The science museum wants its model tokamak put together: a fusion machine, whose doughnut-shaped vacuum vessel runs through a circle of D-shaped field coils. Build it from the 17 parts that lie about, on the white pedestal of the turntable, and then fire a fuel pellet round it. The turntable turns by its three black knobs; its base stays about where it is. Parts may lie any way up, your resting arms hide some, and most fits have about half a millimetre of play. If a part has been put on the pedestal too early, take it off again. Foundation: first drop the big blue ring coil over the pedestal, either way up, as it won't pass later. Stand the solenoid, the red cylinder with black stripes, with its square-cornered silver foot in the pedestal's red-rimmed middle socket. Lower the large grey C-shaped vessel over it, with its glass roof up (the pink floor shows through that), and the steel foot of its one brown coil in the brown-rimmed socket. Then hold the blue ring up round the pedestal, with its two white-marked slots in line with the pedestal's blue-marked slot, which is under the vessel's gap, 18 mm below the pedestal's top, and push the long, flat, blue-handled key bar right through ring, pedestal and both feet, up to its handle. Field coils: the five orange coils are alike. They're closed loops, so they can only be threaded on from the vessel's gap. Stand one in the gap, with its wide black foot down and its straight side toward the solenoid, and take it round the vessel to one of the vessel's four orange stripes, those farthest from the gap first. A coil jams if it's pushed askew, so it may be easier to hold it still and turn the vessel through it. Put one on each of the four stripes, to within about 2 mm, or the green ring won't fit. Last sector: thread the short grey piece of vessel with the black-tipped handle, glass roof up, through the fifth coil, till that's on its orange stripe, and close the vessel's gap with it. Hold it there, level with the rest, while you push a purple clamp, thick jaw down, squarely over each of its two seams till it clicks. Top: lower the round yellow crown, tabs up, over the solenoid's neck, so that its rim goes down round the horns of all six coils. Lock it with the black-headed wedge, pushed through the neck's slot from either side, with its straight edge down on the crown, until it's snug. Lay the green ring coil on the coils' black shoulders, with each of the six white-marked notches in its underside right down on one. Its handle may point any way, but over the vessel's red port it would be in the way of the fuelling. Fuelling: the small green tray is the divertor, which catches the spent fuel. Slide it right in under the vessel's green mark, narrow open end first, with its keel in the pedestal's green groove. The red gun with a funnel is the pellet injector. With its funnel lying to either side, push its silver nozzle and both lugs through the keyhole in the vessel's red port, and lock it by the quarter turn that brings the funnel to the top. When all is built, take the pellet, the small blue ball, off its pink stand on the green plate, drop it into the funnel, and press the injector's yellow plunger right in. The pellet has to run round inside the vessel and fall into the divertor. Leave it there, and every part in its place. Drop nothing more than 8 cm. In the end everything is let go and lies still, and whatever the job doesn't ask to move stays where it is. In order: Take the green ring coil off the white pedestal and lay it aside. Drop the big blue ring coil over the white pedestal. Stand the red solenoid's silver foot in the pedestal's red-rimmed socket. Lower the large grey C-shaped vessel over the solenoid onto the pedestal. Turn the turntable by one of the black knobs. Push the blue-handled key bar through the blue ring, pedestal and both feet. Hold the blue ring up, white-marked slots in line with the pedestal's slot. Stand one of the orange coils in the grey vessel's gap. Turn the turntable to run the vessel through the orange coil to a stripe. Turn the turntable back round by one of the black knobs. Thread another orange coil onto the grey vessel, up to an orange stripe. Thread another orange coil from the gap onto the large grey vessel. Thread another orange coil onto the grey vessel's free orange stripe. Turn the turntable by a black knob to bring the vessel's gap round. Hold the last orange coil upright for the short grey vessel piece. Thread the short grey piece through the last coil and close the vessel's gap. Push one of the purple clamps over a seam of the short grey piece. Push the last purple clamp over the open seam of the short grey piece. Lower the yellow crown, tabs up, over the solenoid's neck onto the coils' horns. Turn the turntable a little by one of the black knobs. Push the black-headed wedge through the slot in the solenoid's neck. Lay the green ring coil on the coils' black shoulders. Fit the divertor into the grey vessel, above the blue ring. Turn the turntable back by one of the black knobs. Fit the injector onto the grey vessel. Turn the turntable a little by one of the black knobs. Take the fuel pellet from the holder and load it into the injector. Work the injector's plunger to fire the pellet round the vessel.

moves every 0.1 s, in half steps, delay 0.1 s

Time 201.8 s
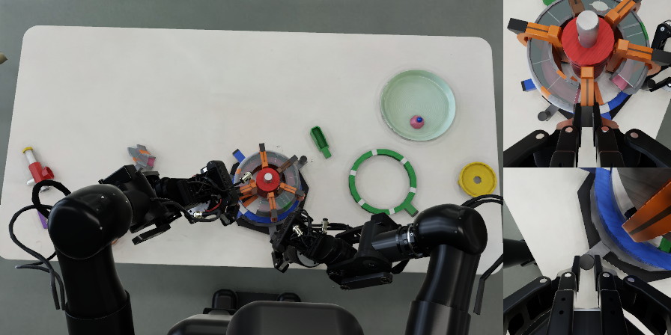C578 R512831279460589521450498413019e580726272 L491801301546586520538501408013e442688273

R519498513
R519500513
R521500515
R517498513
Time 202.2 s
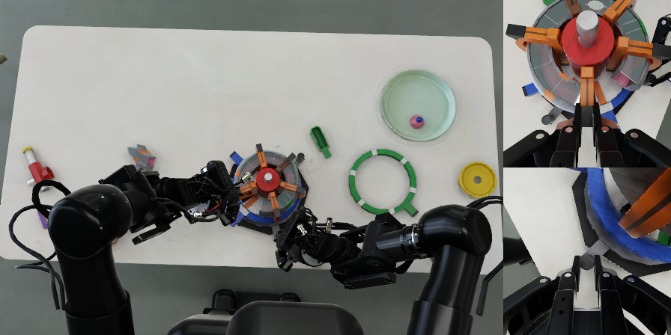C578 R515831279460589521449498414019e582726272 L491801301546586520538501408013e442688273

R517498515
R517498515
R519498517
R519498517
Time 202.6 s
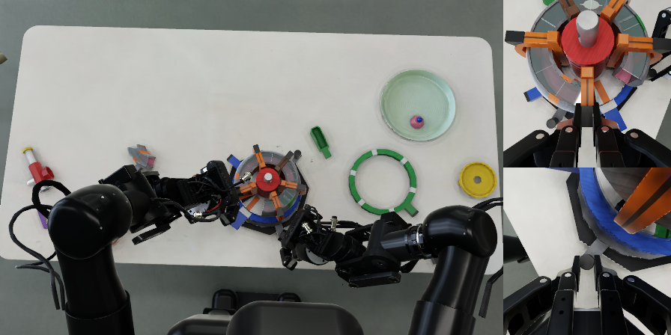C578 R517831280461590521449498414019e583725271 L491801301546586520538501408013e442688273

R519498519
R515498517504504500500
R515498517
R515500517
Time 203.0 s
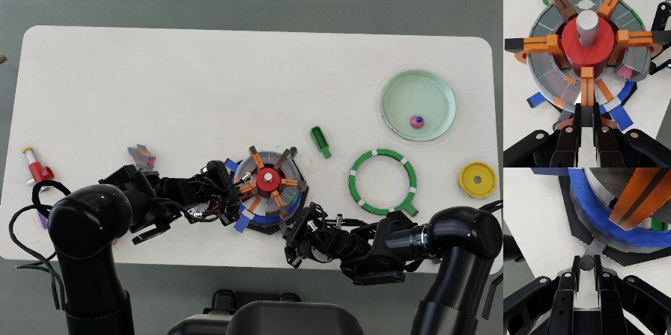C578 R520831282461589522448498415019e585724271 L491801301546586520538501408013e442688273

R517500517
R519498519
R519498519
R513498517
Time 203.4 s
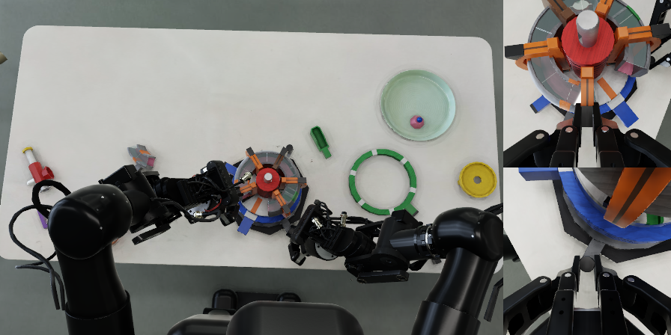C578 R522831283461589522448498415019e586723270 L491801301546586520538501408013e442688273

R513498517
R515498519
R517498521502504500500
R517498521
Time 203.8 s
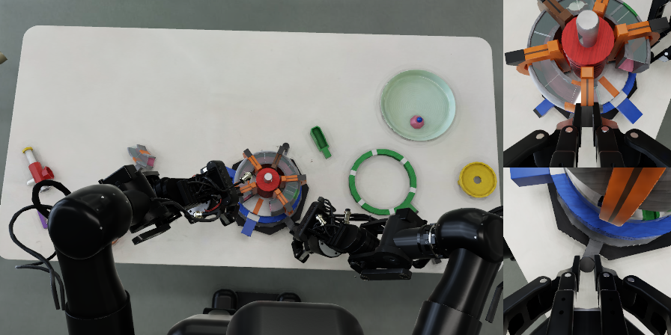C578 R524831285461589522448498415019e587723270 L491801301546586520538501408013e442688273

R517498519
R513498517
R513498517
R513498519
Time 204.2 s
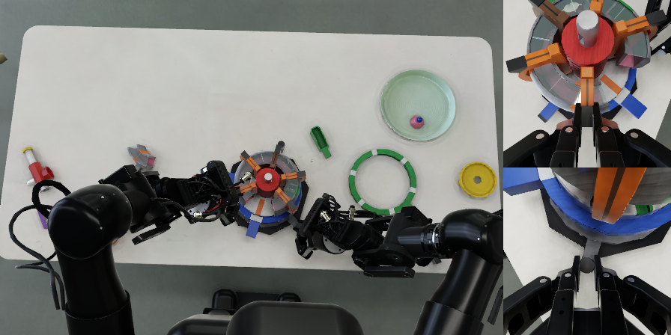C578 R526831286461589522447498415019e588722269 L491801301546586520538501408013e442688273

R515498521
R515498521
R515498521
R513498517
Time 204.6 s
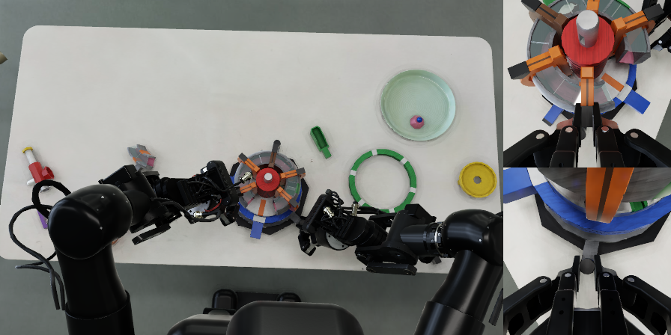C578 R528831288460589522447498415019e589722269 L491801301546586520538501408013e442688273

R509498514
R506498510
R504498510
R504498510
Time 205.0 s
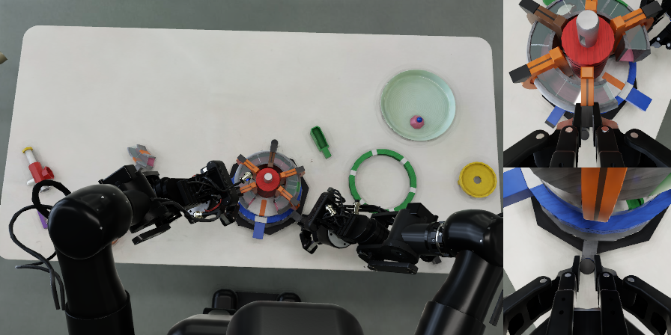C578 R528831289461589522447498415019e589721269 L491801301546586520538501408013e442688273

R504498506
R502498504
hold
hold
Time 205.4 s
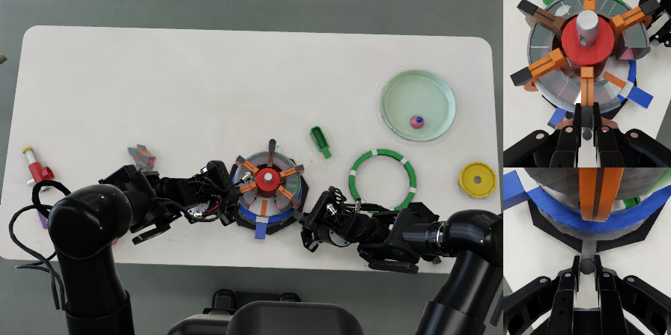C578 R529831290461589523447499415019e590721269 L491801301546586520538501408013e442688273

hold
L500502500
L500504500
L500502500500502500514
L500502500500502500509
L502500500500500500506
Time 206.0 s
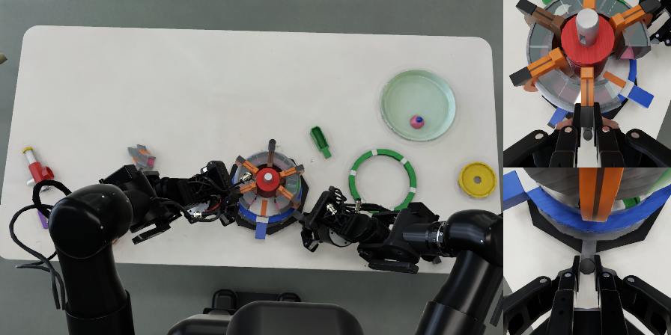C578 R529831290461589523447499415019e590721269 L491801301546586520538501407021e442688273

hold
hold
hold
L492484494
L484470491
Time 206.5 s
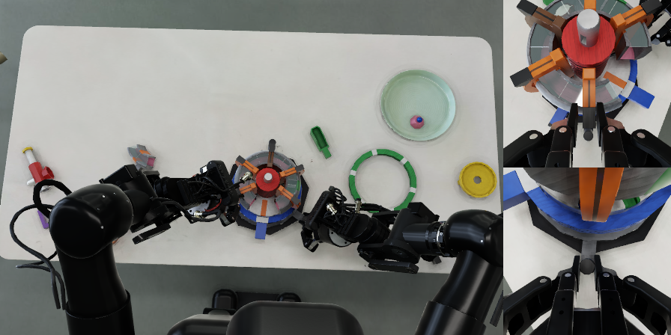C578 R529831290461589523447499415019e590721269 L491800300546587519538500407021e441687272

L480462495
L480460495
L468476502498496504500
L456492508492494508500
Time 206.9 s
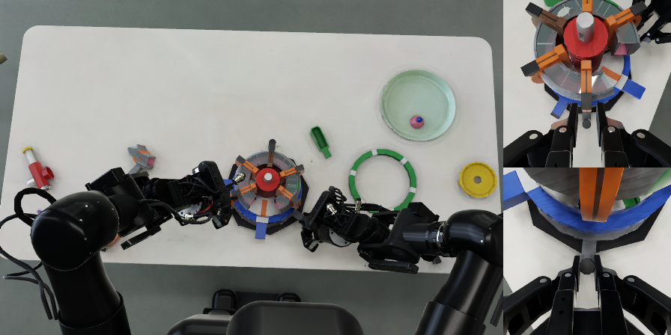C578 R529831290461589523447499415019e590721269 L487794299546587519538500408021e439682269

L445512513487490511500
L437524519487486513500
L437530515487486513500
L438530509485486511508
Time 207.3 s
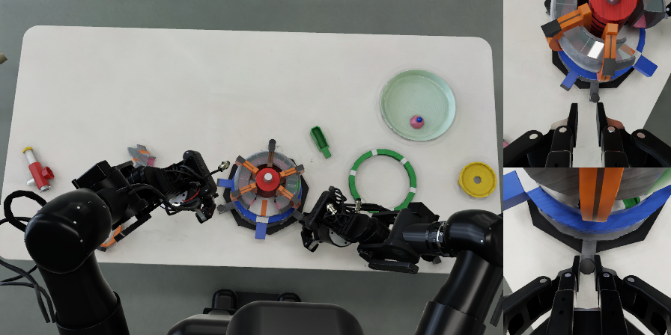C578 R529831290461589523447499415019e590721269 L474798301536592513546495411021e436683270

L434532507483484511508
L438532505485484511505
L438532501485484513500
L436532497483484513500
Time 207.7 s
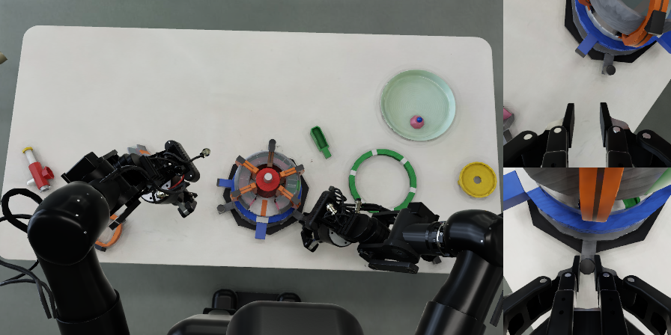C578 R529831290461589523447499415019e590721269 L461804302527596505556489418028e435687272

L442528497487486511500e477526511
L442528493487484511500e472528509
L437530491484482509500
L443526491484484509500
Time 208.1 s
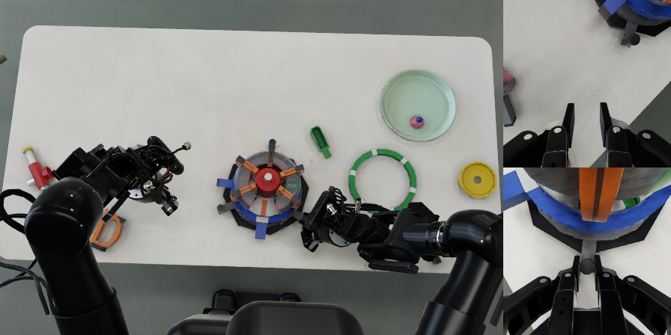C578 R529831290461589523447499415019e590721269 L451809300520598498564485425028e432692274

L441526487485484511500
L439528483485482511500
L445524483486484509500e472530503
L445524481485482511500e468530502
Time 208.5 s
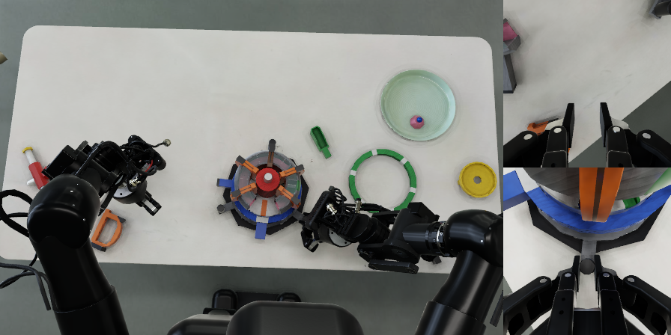C578 R529831290461589523447499415019e590721269 L438815297513598487574482436028e429698276

L441526479485480511500
L449522478486484509500
L447522475486484509500
L447524473486482509500
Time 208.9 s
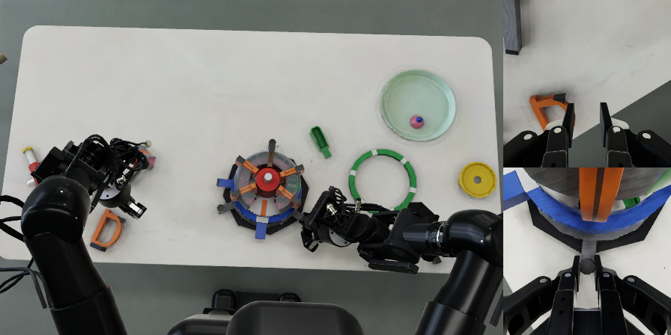C578 R529831290461589523447499415019e590721269 L429818293509597480582481446028e425703276

L449524472487484511500e470532497
L471514485492490506500e474520493
L486516491496492502500
L487522487496494502500
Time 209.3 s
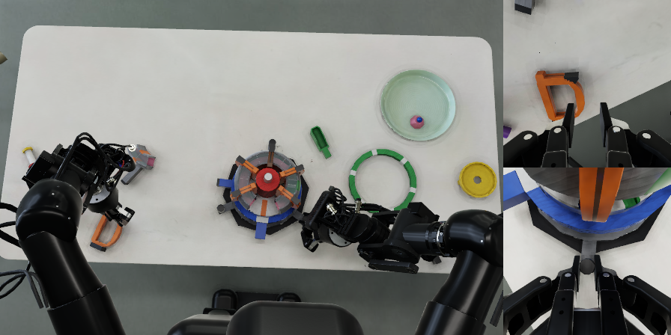C578 R529831290461589523447499415019e590721269 L421822289506596473588482456028e421709276

L485522485496496502500
L489518489496496502500
L492516492
L494514492e486514497
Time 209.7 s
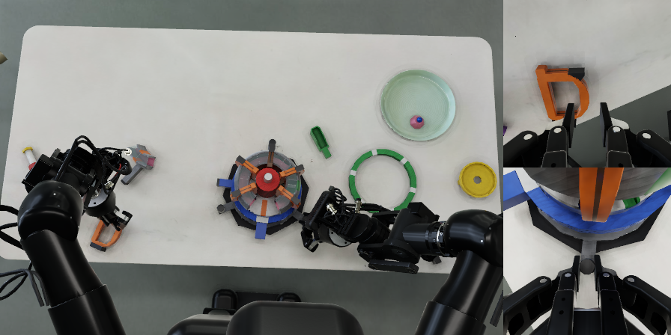C578 R529831290461589523447499415019e590721269 L418826286506595471589482458028e420712276

L494512494498498502500e486514495
L492512492
L490512492498496502500
L494508496
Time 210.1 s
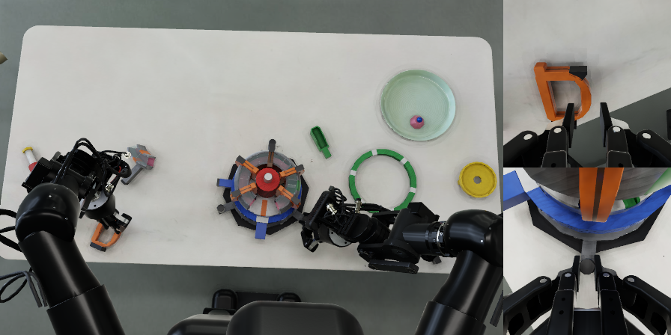C578 R529831290461589523447499415019e590721269 L417829285505595470590482460028e418714276

L496504500
hold
hold
hold
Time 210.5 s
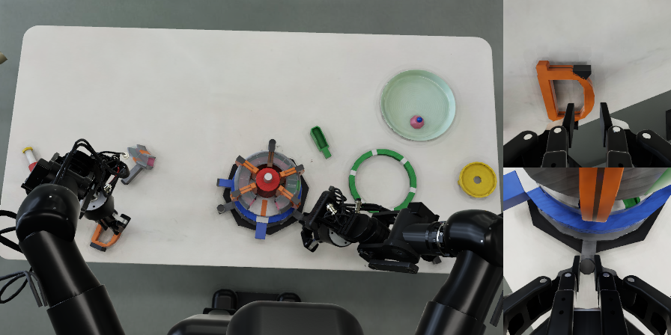C578 R529831290461589523447499415019e590721269 L417829285505595469590483461028e418716276

L502516494
L504530490
R492500490 L503534488
R481500481500502500500 L504532490
R462502464 L502524492
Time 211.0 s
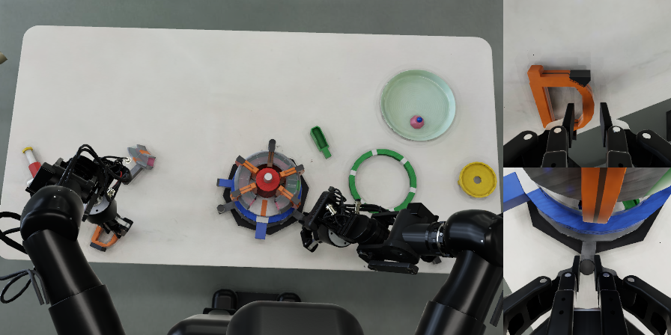C578 R528831290462589525445500416019e588722269 L417835283505595469590483461028e419719276

R448504450498496500500 L502520494
R440502451496494500500 L500510498
R440502457496494500500 L500504500
R436502467498494502500 L500500502500500498472
